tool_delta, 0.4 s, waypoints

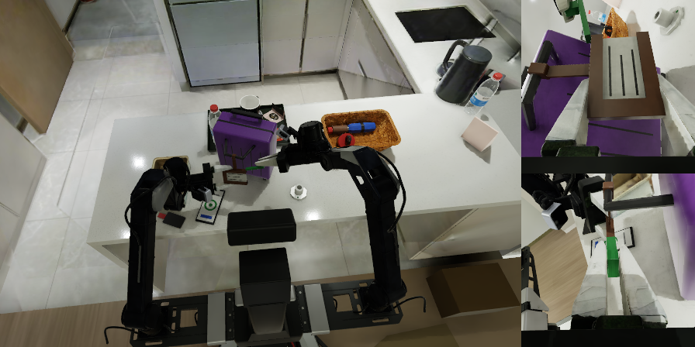R -17 801 574, -94 34 10, 25 42 88, 10. L -130 874 568, 98 6 21, 4 91 -42, 58. Camera 1018, -2 83 55, 100 2 0

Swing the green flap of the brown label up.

R512496506500501498490 L503500505499502500459
